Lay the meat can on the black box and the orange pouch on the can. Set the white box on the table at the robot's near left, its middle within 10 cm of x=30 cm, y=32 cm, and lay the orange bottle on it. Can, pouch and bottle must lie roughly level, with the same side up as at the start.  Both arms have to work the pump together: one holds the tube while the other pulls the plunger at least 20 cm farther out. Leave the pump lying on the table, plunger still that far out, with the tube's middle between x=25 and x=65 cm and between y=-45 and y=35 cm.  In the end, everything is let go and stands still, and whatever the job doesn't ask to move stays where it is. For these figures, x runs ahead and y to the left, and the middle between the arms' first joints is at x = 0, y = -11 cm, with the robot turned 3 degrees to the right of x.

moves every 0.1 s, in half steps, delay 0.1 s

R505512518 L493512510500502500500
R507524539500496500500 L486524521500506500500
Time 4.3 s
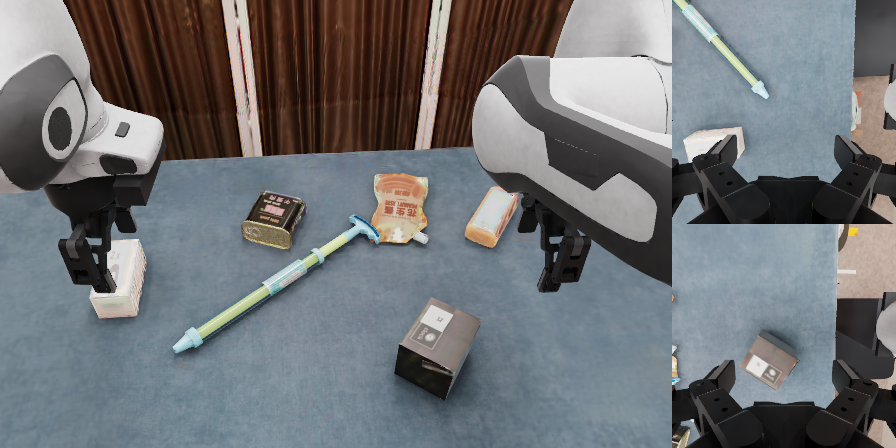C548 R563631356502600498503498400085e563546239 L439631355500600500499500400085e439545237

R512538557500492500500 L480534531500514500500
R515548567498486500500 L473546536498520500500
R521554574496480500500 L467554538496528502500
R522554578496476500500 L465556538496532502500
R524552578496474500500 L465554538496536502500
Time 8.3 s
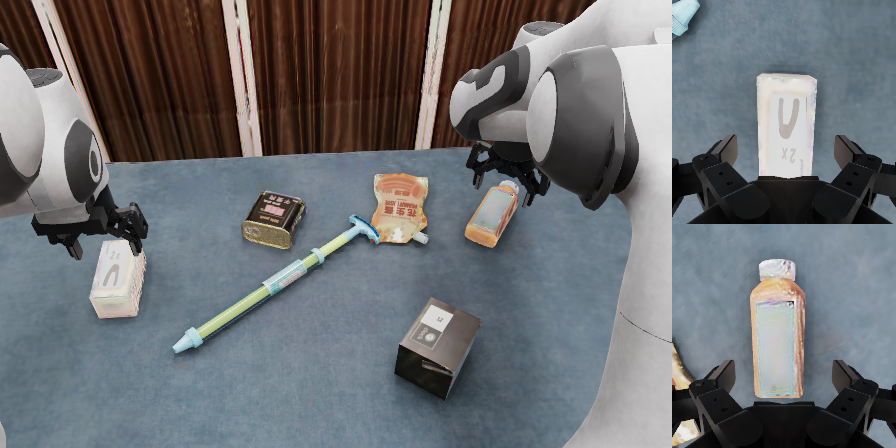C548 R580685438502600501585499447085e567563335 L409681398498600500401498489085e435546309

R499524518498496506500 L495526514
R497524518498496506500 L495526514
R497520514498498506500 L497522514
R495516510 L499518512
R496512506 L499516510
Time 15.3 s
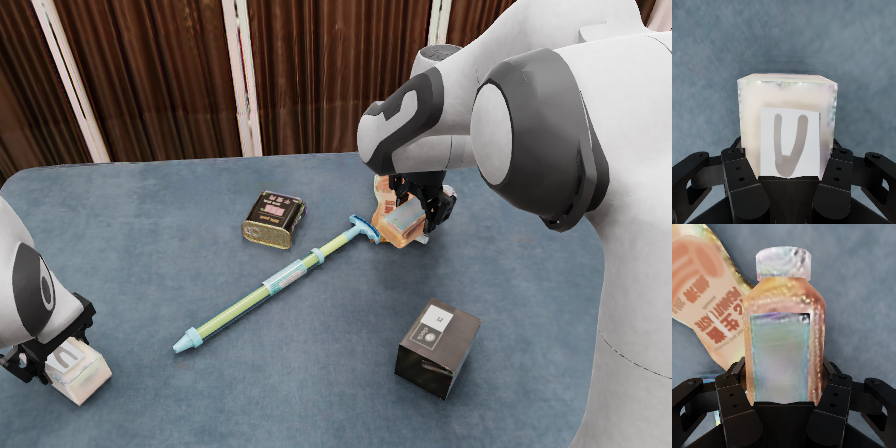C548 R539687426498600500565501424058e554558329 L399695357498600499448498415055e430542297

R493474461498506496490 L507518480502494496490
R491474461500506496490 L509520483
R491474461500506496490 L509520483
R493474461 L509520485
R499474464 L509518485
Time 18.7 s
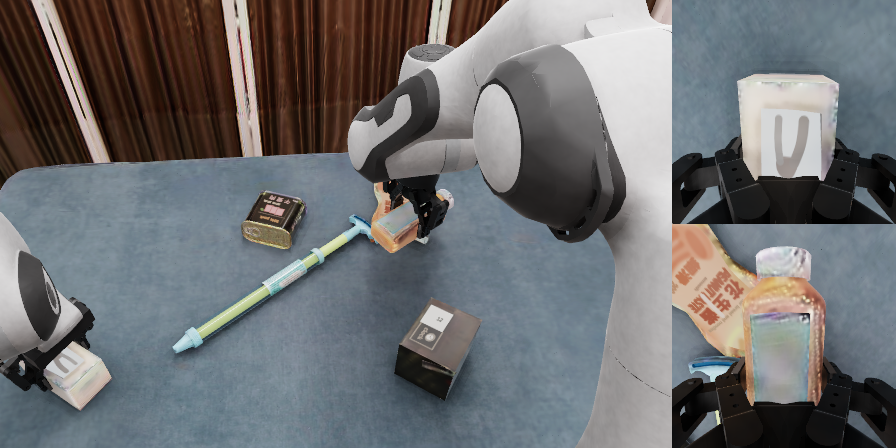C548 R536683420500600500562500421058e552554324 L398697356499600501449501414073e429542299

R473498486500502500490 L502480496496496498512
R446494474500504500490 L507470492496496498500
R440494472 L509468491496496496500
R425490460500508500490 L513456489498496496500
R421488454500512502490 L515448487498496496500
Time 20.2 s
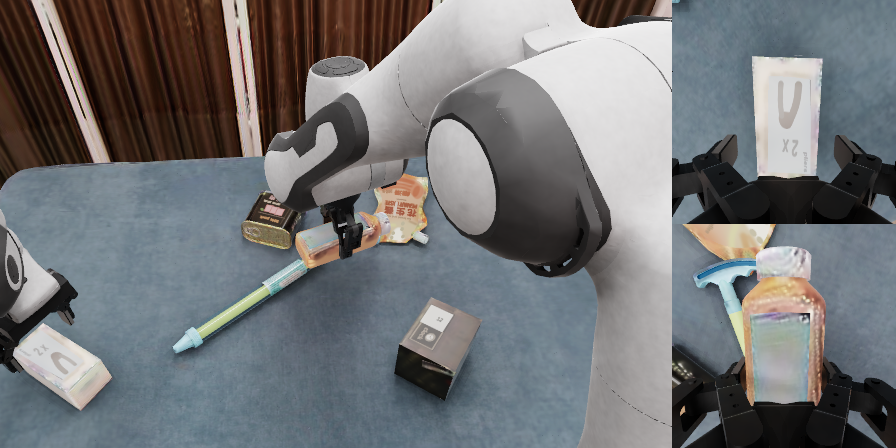C548 R502681406501600499539499408058e542553318 L394684358498600501449500414085e429539286

R435488451502518502490 L479476482
R431490451500520502490 L477480480
R445490456500518502490 L481482481
R437490455500518500490 L477484480
R431490455500520500490 L475486482
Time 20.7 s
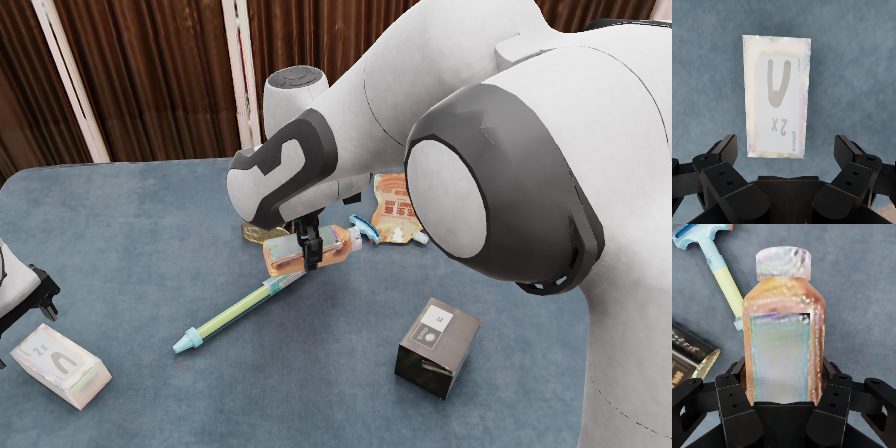C548 R489681399500600499527499404058e538552315 L388682358498600501451500413085e428539284

R441490462502518500490 L479488482
R433488461502518502490 L477490484
R427490461500520502490 L473492484
R438490467500518502490 L479496486
R432492467500518500490 L475498486
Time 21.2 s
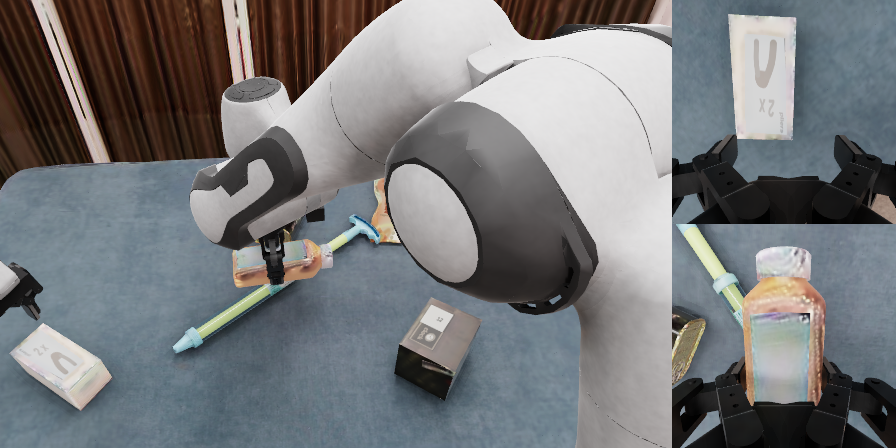C548 R476680392500600500514500401058e535553313 L382680357498600501450500413085e427539284

R424494464500520500490 L473500488496500496500
R434498471500518500490 L479500488496500494500
R426502469500518500490 L477502488496500494500
R422504468500520500490 L475500490496500494500
R434504475500516500490 L481500491496498494500
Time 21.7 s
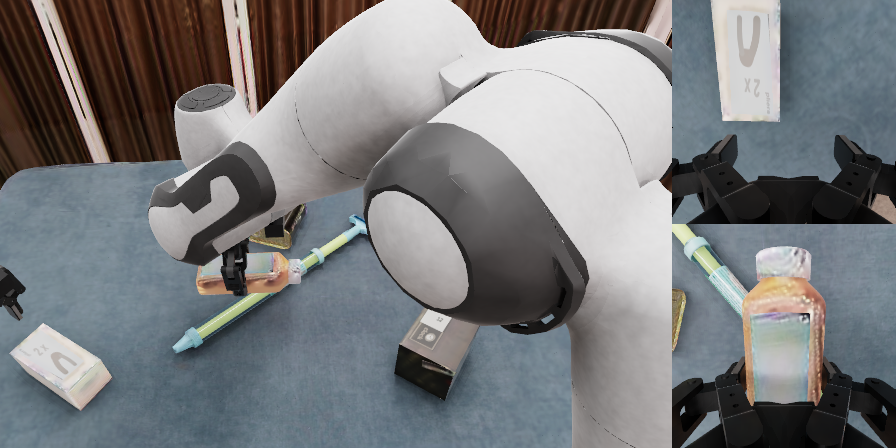C548 R464679385501600500501500400058e531553311 L376680357496600501449499414085e426539286

R426504473500518500490 L479500490497498492500
R420504470500520502490 L476500492499498492500
R432504475498518502490 L481502491499498492500
R426504473498518500490 L479502490499498492500
R420504468498520500490 L476500492499498492500
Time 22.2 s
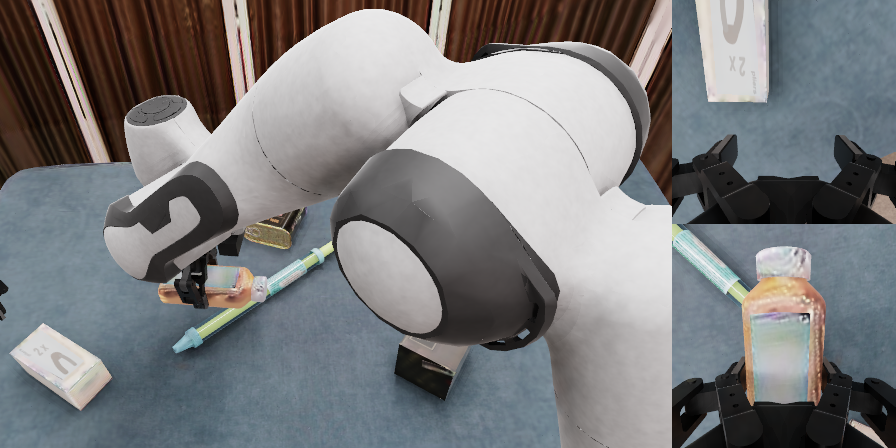C548 R451679380500600500489500401058e526556310 L370680357496600501449499414085e425540288

R430504475500518500490 L482500493499498492500
R422504470500518502490 L480500493499498492500
R418504468500520502490 L478500492499498490500
R430504475498518500490 L482500493499498490500
R424504472498518500490 L478500494499498492500
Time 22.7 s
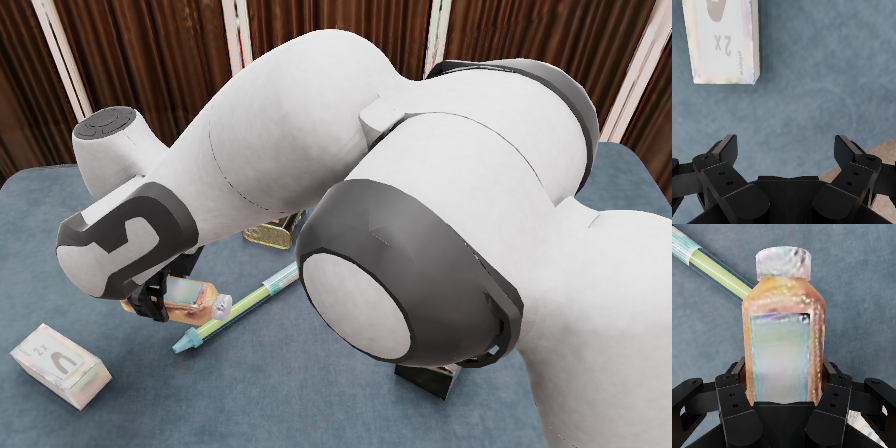C548 R439678374500600500477500403058e521558309 L365679356496600501449499414085e424540290

R418504470498520500490 L476500494499498492500
R428504475500518502490 L482500495499498492500
R422504472500518502490 L480500495499498492500
R418504470500520500490 L478500494499496492500
R430502475498518500490 L482498495499496490500
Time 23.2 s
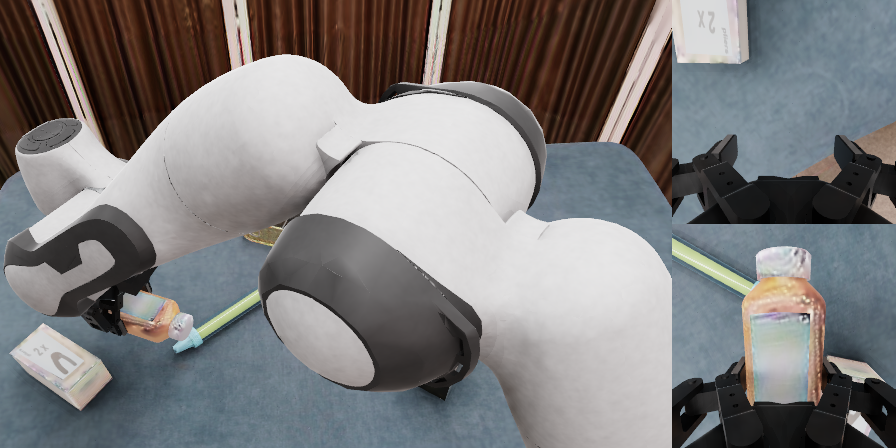C548 R425678367500600500464500407058e514563308 L358679356496600500449498414085e423541293

R422502472498518500490 L480498495499498490500
R416504472500520502490 L476498496499498492500
R428504477500516502490 L482498497501498492500
R422508472500514502490 L480498497501498492500
R422512472498512500490 L480500497501498490500
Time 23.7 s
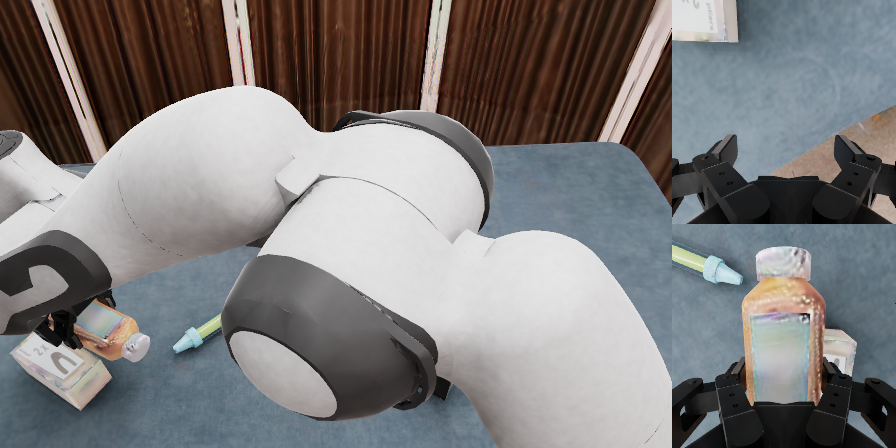C548 R412678361500600500453500412058e507569307 L352679356496600500449498414085e422543296

R429512477498510500490 L482498495501498490500
R435522481 L484498497501498492500
R445528486 L488498497501498492500
R453532491 L492498497501498492500
R466524496 L500498498501498490500
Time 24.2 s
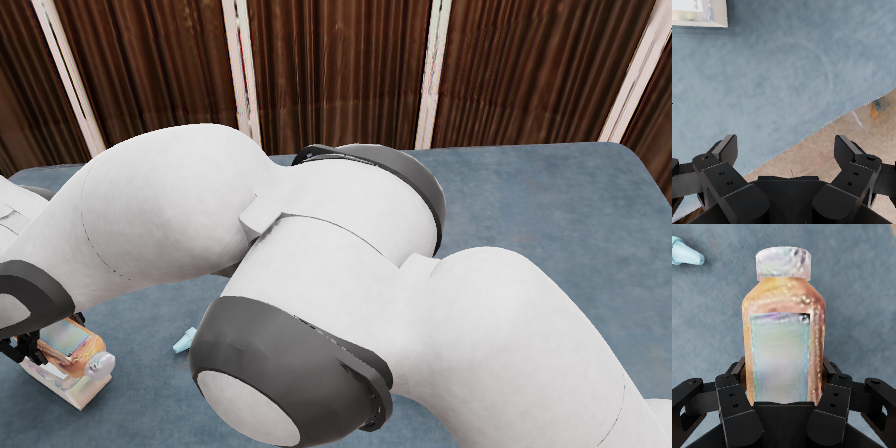C548 R402681357501600500449501414058e502575306 L347679356496600500449498414085e420544298

R476522498 L500498498501498490500
R482520499 L502498498501498490500
R486518499 L502498498501498492500
R486520497 L502498498501498492500
R484520497 L504496498503498492500
